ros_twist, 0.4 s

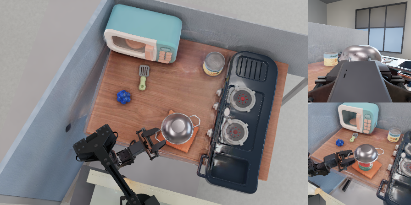R 221 11 82, 69 -70 21, -72 -70 3, 37. Camera 7 -35 1281, 25 7 -96, 28 -96 0

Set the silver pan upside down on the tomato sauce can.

twist: {linear: {x: 0.000, y: 0.001, z: -0.021}, angular: {x: 0.00, y: 0.00, z: 0.00}}
gripper: {position: 0.000}
